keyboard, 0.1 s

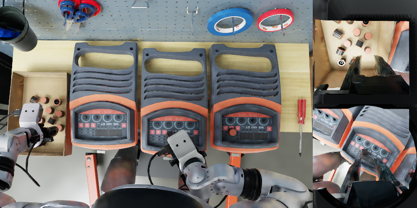R 46 734 -34, -28 83 49, 86 0 50, 31. L -335 791 3, 11 98 18, 99 -11 0, 32. Camera 855, -2 99 10, 100 2 0

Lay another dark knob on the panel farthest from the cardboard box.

R> a2 f6 w4 L> d1 f8 w1 x1
